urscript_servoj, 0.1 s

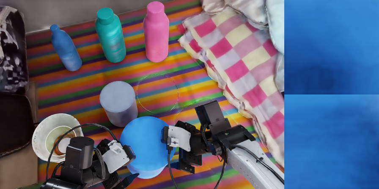R joints 23 76 46 -38 -39 -56, 215 -27 129, 3 70 -72, 100 -5 0, 93. L joints -13 38 29 -42 29 34, 177 106 137, 42 -60 -68, -83 -55 -3, 96. Camera 1 0 880, 47 8 -88, 3 -100 -7
servoj([0.3963, 1.3197, 0.8111, -0.6676, -0.6798, -0.9823]) # right
rq_move(12) # right
servoj([-0.2272, 0.6556, 0.4988, -0.7391, 0.5055, 0.5921]) # left
rq_move(6) # left

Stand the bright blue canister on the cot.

servoj([0.3962, 1.3258, 0.7522, -0.5873, -0.7714, -0.9935]) # right
rq_move(14) # right
servoj([-0.2279, 0.6382, 0.4245, -0.6613, 0.5637, 0.5749]) # left
rq_move(7) # left
